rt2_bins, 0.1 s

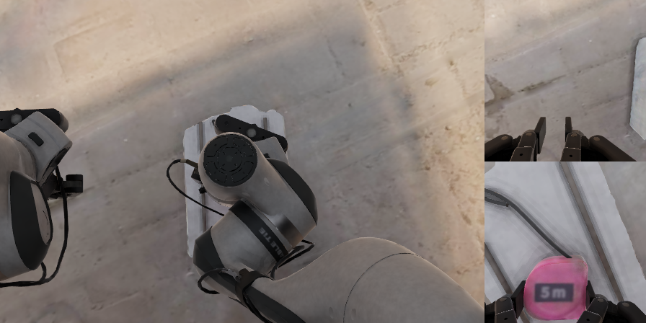R 471 26 90, 0 0 -100, -52 -85 0, 68. L 502 310 222, -1 0 -100, -12 -99 0, 26. Camera 351 31 1180, 16 -3 -99, -17 -99 0

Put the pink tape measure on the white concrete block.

0 128 128 128 128 128 128 176 128 128 128 128 128 128 180
